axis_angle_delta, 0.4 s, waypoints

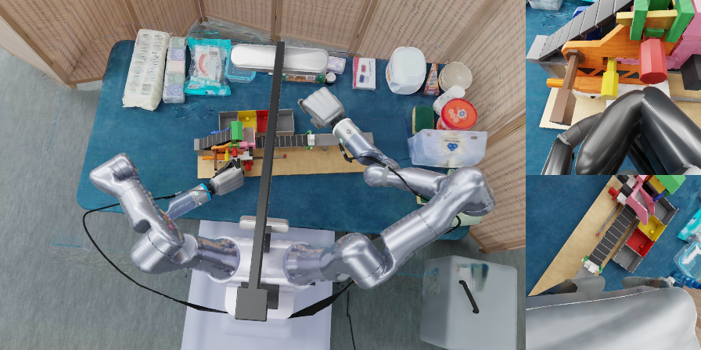R 430 -104 291, 6 28 -96, 69 68 24, 21, tips -11 101 116, -23 126 133, -28 81 85, -45 82 78, -63 85 73. L 314 139 83, 67 14 -73, 21 -98 1, 14, tips -6 94 115, 14 113 144, 16 84 79, 34 89 74, 51 87 66. Camera -70 -10 1304, 29 3 -96, 9 -100 0

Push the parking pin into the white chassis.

right position: 0.0 0.0 0.0; rotation: 0.23 0.94 -0.24 0.1; gripper: 2.5; thumb: 0.0 0.0 0.0; index: 0.0 -0.1 0.0
left position: 0.0 0.2 -0.6; rotation: 0.33 -0.13 -0.94 3.2; gripper: 0.0; thumb: 0.0 0.0 0.0; middle: 0.0 0.0 0.0; little: 0.0 0.0 0.0
